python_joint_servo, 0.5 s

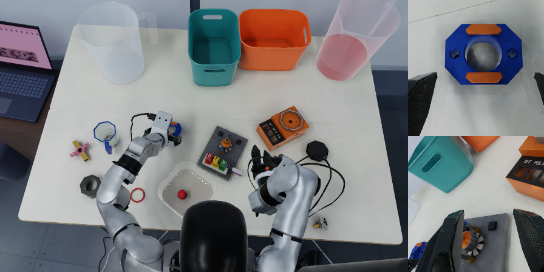R joints -114 -38 146 -36 -108 -75 77, 333 -145 119, 96 10 -26, -9 -78 -62, 42. L joints -66 46 -47 24 -78 52 15, 408 149 45, 59 -17 -79, -28 -96 -1, 81. Camera -16 21 990, 41 1 -91, 5 -100 1
right.servo_j([-1.988, -0.663, 2.543, -0.627, -1.892, -1.317, 1.345])
right.gripper.move(0.042)
left.servo_j([-1.154, 0.805, -0.816, 0.424, -1.367, 0.907, 0.263])
left.gripper.move(0.081)

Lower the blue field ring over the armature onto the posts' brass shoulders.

left.servo_j([-1.165, 0.811, -0.802, 0.427, -1.366, 0.897, 0.251])
left.gripper.move(0.082)
